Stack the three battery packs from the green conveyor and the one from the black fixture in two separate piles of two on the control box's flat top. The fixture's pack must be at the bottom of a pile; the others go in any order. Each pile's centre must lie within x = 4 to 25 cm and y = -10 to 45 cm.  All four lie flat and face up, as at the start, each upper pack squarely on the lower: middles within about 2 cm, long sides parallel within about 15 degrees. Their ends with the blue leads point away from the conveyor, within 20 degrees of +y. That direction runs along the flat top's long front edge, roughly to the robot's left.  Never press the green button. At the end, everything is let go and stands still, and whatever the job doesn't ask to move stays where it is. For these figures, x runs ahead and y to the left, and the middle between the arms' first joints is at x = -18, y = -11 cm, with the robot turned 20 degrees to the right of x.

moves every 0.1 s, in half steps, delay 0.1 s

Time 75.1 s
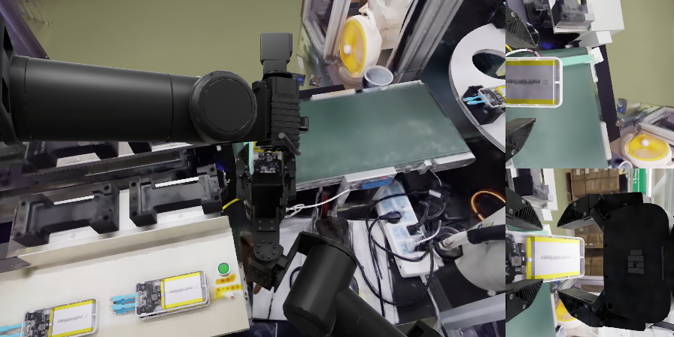C558 R510637348502515599600500498068e575647235 L510633356501582557600499498091e435553287

L498510502e497520507
L500506500498500500460
L500502500498500500460
L500500500498500500464
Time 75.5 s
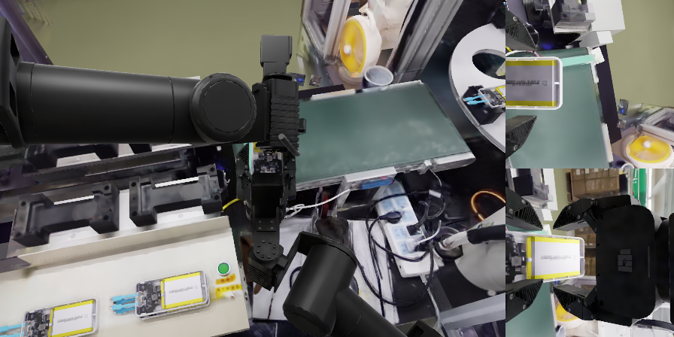C558 R510637348502515599600500498068e575647235 L510634356501582557600500498077e435555288

L500502498498500500482
L500502498500500500482
L500502498500500500482
hold
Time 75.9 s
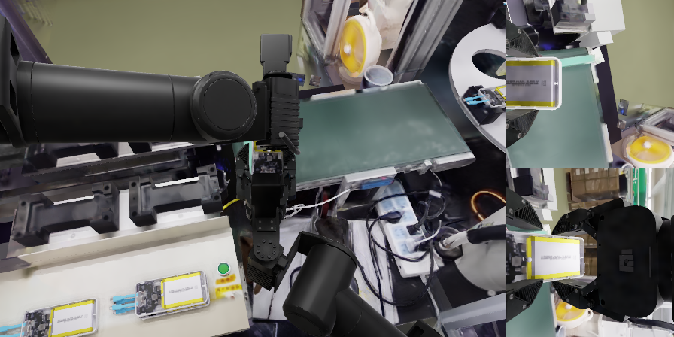C558 R510637348502515599600500498068e575647235 L510634356501583556600500498068e435555288

hold
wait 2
R500500500502500500524
R500500500502500500524
R500504500500500500520
